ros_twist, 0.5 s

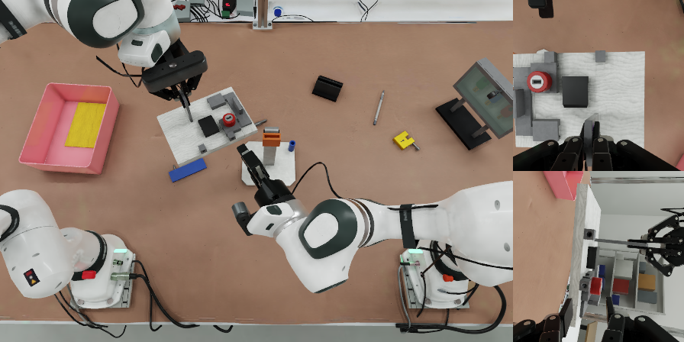R 206 60 361, 85 48 -20, 13 18 97, 41. L 323 204 408, -16 -8 -98, -45 89 0, 8. Camera -96 30 1036, 36 0 -93, 0 -100 0

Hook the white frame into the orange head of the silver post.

right_twist: {linear: {x: -0.019, y: 0.020, z: -0.026}, angular: {x: 0.11, y: 0.06, z: 0.11}}
right_gripper: {position: 0.041}
left_twist: {linear: {x: 0.000, y: 0.000, z: 0.000}, angular: {x: 0.00, y: 0.00, z: 0.00}}
left_gripper: {position: 0.000}
